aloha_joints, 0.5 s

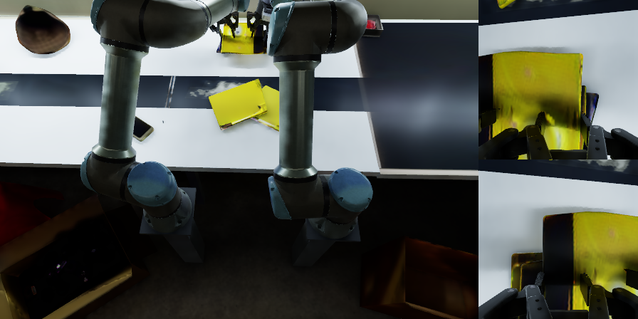R joints 94 -44 64 -112 -78 5, 761 -19 74, 0 22 -98, 0 98 22, 49. L joints 73 -46 69 -117 -103 -17, 763 111 73, 0 -22 -98, 0 98 -22, 49. Camera -338 1 970, 49 3 -87, 4 -100 -2
[1.273, -0.801, 1.197, -2.041, -1.790, -0.291, 0.55, 1.637, -0.768, 1.126, -1.951, -1.359, 0.086, 0.56]

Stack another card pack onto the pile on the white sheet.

[1.268, -0.729, 1.111, -2.032, -1.797, -0.305, 0.55, 1.626, -0.697, 1.044, -1.935, -1.353, 0.074, 0.55]
